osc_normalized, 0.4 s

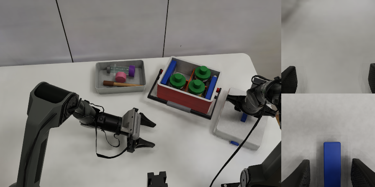R 295 -403 62, 33 -20 -92, -52 -85 0, 40. L 246 -53 36, -16 -89 -42, -98 18 1, 71. Camera -211 34 919, 58 -6 -81, -10 -99 0

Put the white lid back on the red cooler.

[0.000, 0.001, 0.002, 0.000, 0.000, 0.000, 0.19, 0.000, 0.000, 0.000, 0.000, 0.000, 0.000, -0.44]
